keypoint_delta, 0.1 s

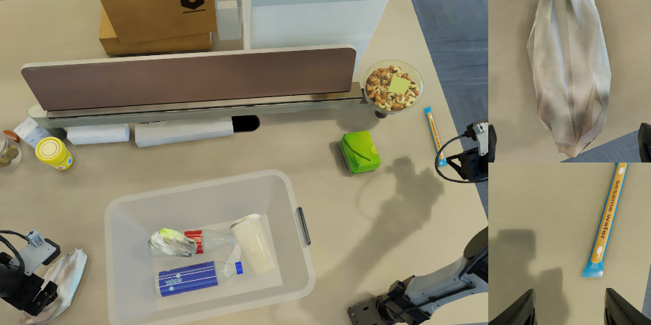R 554 836 372, -20 83 53, 94 1 35, 47. L -464 828 58, -2 100 0, 88 2 -47, 98. Camera 951, 0 92 39, 100 0 0

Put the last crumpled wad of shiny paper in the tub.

R500500500496500499504500502 L499511502506499496502501506
